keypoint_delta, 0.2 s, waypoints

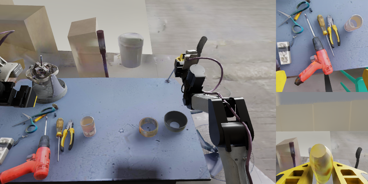R 206 474 792, -9 -20 98, 100 0 9, 22. L -369 401 424, 6 89 44, 100 -2 -8, 94. Camera 709, 0 65 76, 100 0 0

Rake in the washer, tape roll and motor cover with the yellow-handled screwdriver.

R499506500522506504477506500 L500500500
